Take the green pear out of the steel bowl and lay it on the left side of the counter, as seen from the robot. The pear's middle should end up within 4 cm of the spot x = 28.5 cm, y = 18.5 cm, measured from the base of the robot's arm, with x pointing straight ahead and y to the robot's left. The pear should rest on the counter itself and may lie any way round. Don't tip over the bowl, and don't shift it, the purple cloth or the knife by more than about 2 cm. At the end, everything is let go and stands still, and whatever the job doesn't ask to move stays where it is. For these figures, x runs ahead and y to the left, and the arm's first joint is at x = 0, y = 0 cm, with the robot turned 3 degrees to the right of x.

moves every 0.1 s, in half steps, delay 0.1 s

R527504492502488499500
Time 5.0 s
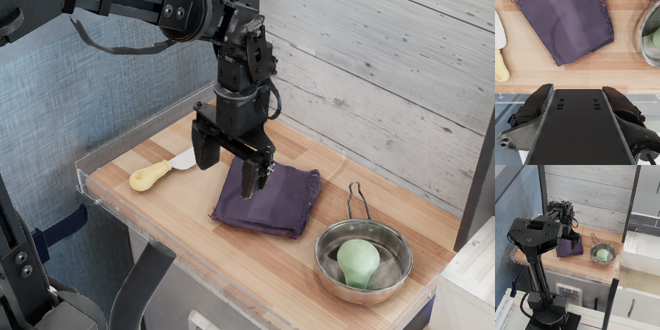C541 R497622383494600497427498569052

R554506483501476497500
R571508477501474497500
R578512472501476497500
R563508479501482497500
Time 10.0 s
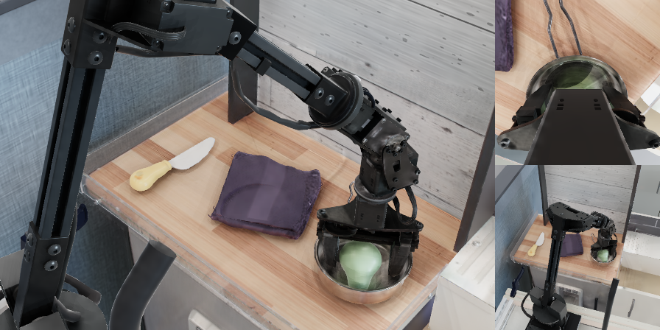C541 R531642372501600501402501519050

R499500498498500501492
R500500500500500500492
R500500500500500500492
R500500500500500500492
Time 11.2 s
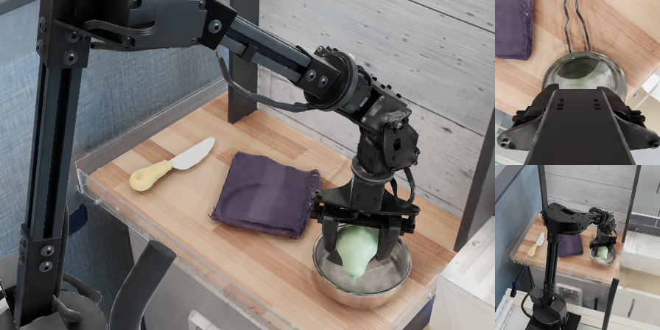C541 R529634372497600499402497518040

R509474500
R503492496
R503494496
R503492496
R503492496
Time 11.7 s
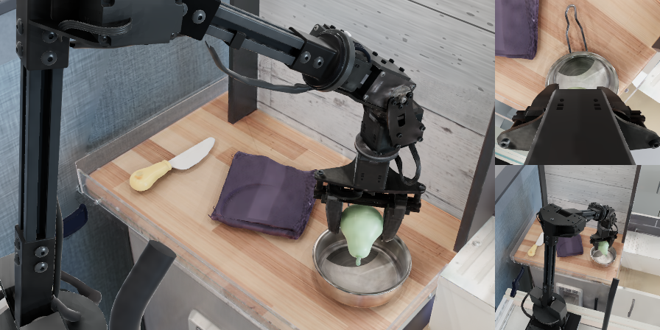C541 R529630372498600500402498518040

R504494498
R504496498
hold
hold
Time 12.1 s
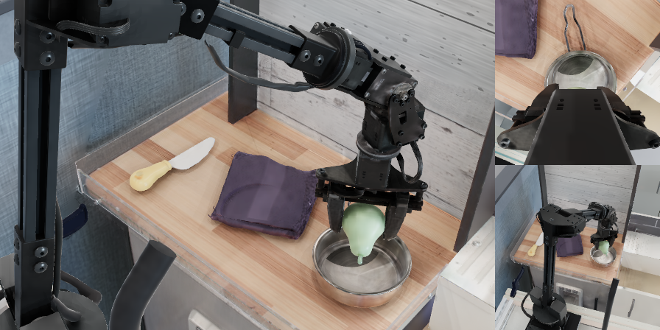C541 R530629372499600500402499518040

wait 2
R479500521500508500500
R455500541500516500500
R457500540500508500500
R449502546498504501500
R444504551500512500500
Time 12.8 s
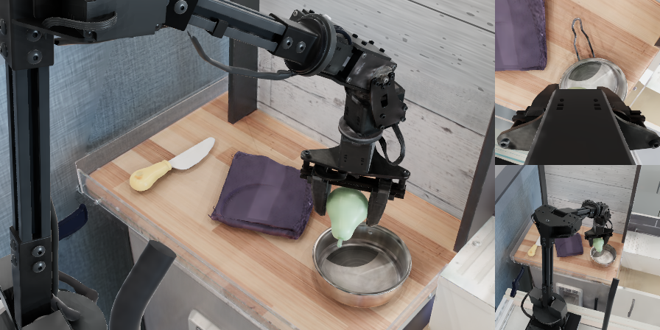C541 R525628377499600500405499531040

R438504556500510500500
R454502544500504500500
R454502544500504500500
R446502550500512500500
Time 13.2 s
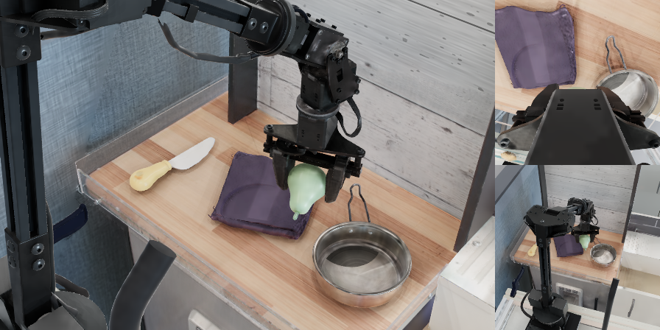C541 R517628385499600500409499540040

R436502557500512500500
R451502541
R453502540500504500500
R447502547502512499500
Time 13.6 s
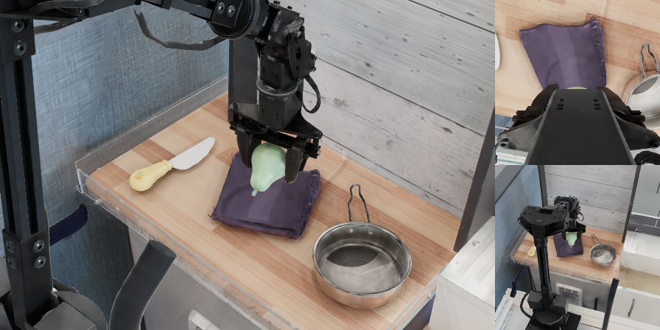C541 R507628393499600499413499550040

R436502557500510500500
R451504541500504500500
R454504544500504500500
R447506547498512501500
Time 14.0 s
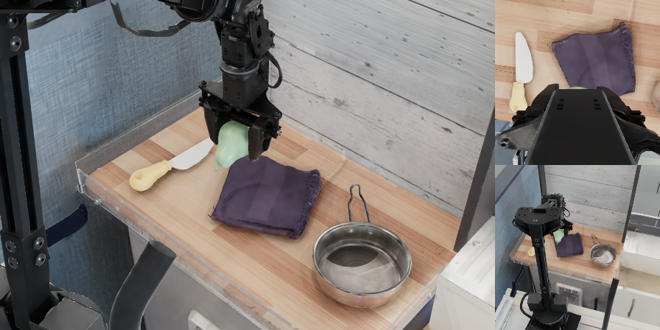C541 R499627401500600501419499559040

R437506554498512501500
R449508537
R451512536498504501500
R445516544498512501500
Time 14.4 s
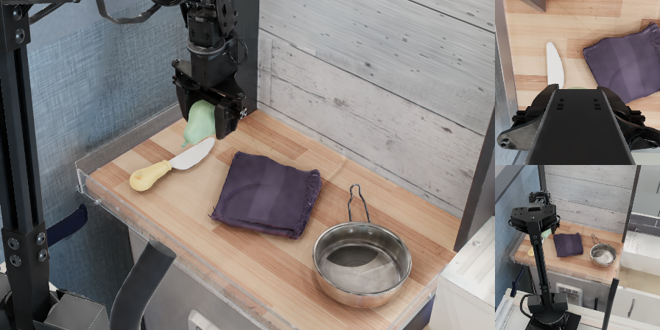C541 R490626410500600502425499567040

R436518552498510501500
R451516536
R465534523
R473550517
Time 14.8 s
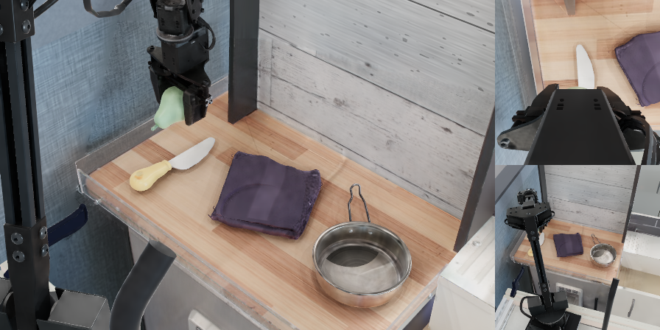C541 R482628418499600502431498572040

R475554516
R476544514
R483530510
R489526505
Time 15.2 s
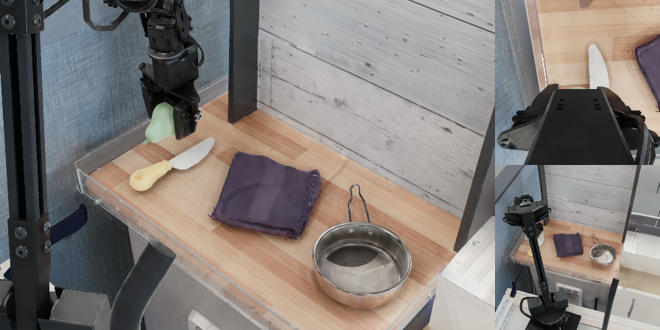C541 R479636420499600500430500572040

R493526503
R494528501
R493526499
R493524499
